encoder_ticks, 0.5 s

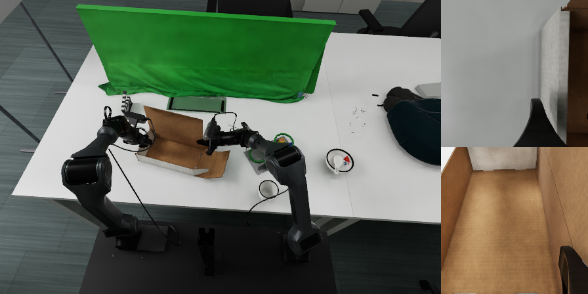R joints 29 128 -82 -90 -41 60, 392 87 63, 16 84 -51, 98 -20 -2, 3. L joints 9 96 -59 -10 42 29, 356 334 77, 29 -6 -96, -21 -98 -1, 44. Camera -167 -20 934, 52 2 -85, 7 -100 2
2381,3508,1118,1019,1578,2734,3,2150,3142,1372,1936,2522,2376,44

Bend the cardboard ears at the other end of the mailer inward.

2373,3505,1120,1017,1588,2741,0,2149,3176,1422,1917,2443,2409,44
